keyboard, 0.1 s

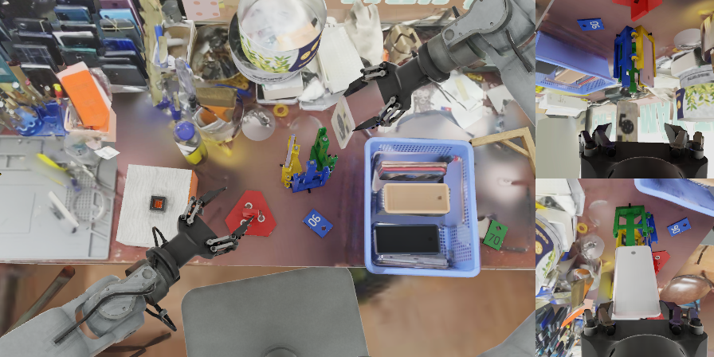R 155 910 359, -64 74 -18, 29 2 -96, 68. L -57 949 191, 66 38 65, -70 0 72, 76. Camera 1228, 0 97 25, 100 0 0

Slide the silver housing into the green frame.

R> a2 f1 w1 x10
